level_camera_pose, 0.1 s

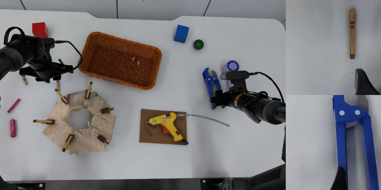R 358 790 343, -2 84 54, 99 -4 9, 60. L -250 764 369, -1 100 8, 99 0 11, 26. Camera 862, 7 92 38, 100 -7 0
R589697336498584554599496509060 L437691342499600508599500511026

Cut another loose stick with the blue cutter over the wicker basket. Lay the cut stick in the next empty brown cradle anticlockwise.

R590696338499583556599496509060 L436696343498600508599501512027
